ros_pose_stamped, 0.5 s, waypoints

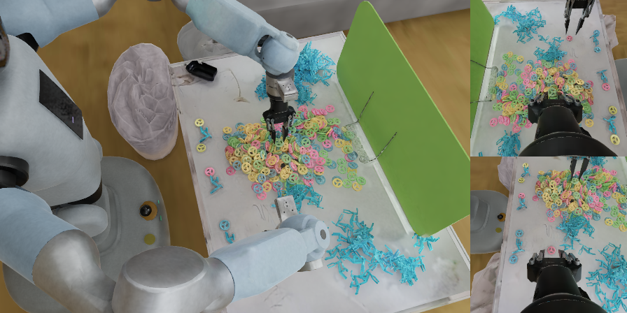R 512 -247 35, 0 29 -96, 100 0 0, 45. L 601 25 60, 1 -30 -95, -100 -1 -1, 27. Camera 344 -481 1005, 11 45 -89, 97 -23 0
right_pose: {position: {x: 0.5117, y: -0.2473, z: 0.0348}, orientation: {x: -0.698, y: -0.701, z: -0.104, w: 0.105}}
right_gripper: {position: 0.0448}
left_pose: {position: {x: 0.6006, y: 0.0247, z: 0.0601}, orientation: {x: 0.700, y: -0.697, z: 0.113, w: 0.104}}
left_gripper: {position: 0.0273}

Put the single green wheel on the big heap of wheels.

right_pose: {position: {x: 0.5119, y: -0.2471, z: 0.0348}, orientation: {x: -0.697, y: -0.702, z: -0.104, w: 0.105}}
right_gripper: {position: 0.0458}
left_pose: {position: {x: 0.6007, y: 0.0258, z: 0.0609}, orientation: {x: 0.700, y: -0.697, z: 0.113, w: 0.104}}
left_gripper: {position: 0.0384}
